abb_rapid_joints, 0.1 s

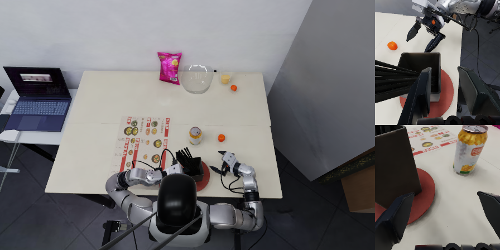R joints -5 -47 -7 -12 27 22 59, 273 -150 94, 46 79 -41, 86 -51 -1, 83. L joints -45 54 -12 -56 -104 64 15, 165 -21 194, 19 -87 -45, -98 -21 -1, 34. Camera -81 -38 1116, 47 3 -88, 3 -100 -2
T_ROB_R: MoveAbsJ [-4.6,-46.8,-6.5,-12.1,26.9,21.5,58.5], vmax, fine, tool0;
T_ROB_R: g_MoveTo 82.6;
T_ROB_L: MoveAbsJ [-44.6,54.2,-11.6,-56.0,-103.9,64.3,14.6], vmax, fine, tool0;
T_ROB_L: g_MoveTo 34.2;

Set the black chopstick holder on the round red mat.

T_ROB_L: MoveAbsJ [-44.6,54.2,-11.9,-55.6,-104.2,63.8,14.5], vmax, fine, tool0;
T_ROB_L: g_MoveTo 34.3;
